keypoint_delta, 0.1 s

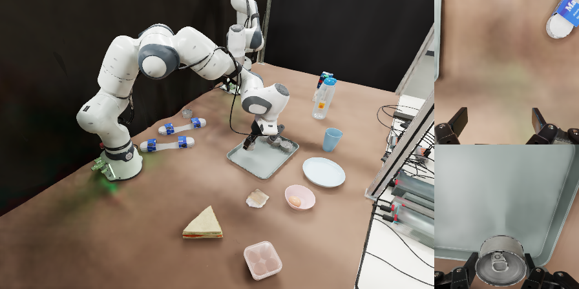R 159 718 877, -26 94 22, -59 2 -81, 64. L 104 612 1207, 2 100 2, -82 0 57, 87. Camera 801, 0 64 77, 100 0 0

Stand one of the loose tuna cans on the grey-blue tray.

R521505484472502463520498528 L463522492506499508489500487
